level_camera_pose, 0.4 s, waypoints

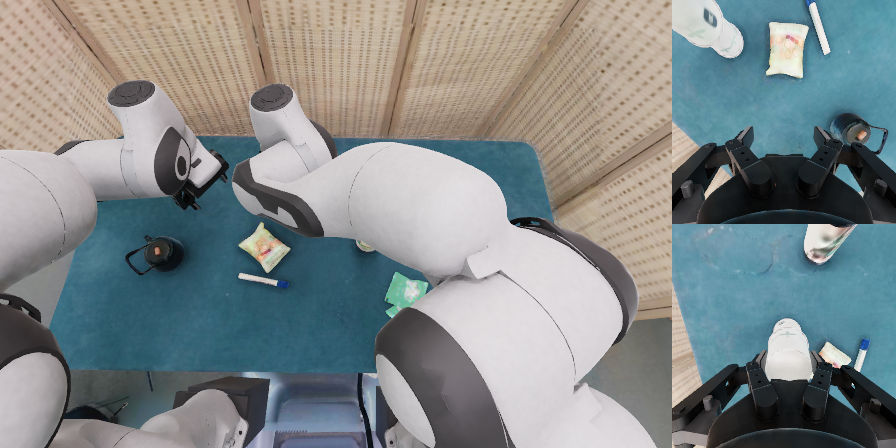R -98 723 371, 0 100 -1, -8 -1 -100, 60. L -304 705 362, 1 100 -1, -59 0 -80, 85. Camera 869, 1 93 37, 100 -1 0
R476681343500600499492499400060 L424676340501600499441500420085

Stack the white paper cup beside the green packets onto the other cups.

L424676341501600500441500420085
